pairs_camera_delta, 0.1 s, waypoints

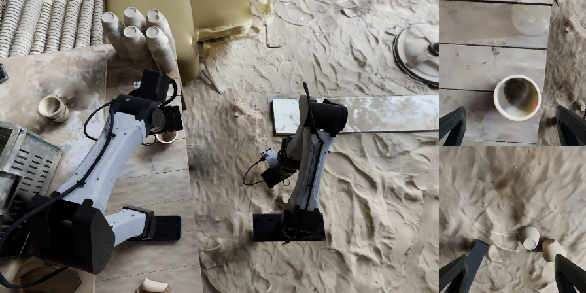R 225 123 1074, -8 31 95, 84 -49 23, 83. L -175 -64 749, -9 1 100, 97 -21 9, 87. Camera 1294, 0 -30 -95

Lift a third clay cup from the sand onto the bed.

R: position x=+38 y=+22 z=+25 rotation rx=-0.3 ry=+3.0 rz=-6.0 grip=-1 | L: position x=+7 y=+0 z=-3 rotation rx=+1.4 ry=+0.9 rz=+1.9 grip=-1
